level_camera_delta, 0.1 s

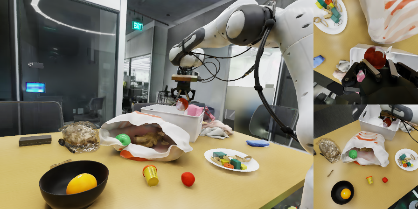R 160 125 983, 2 100 5, -96 0 26, 63. Camera 338, 1 13 99, 100 -7 0

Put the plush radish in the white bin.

R514524543499525499461
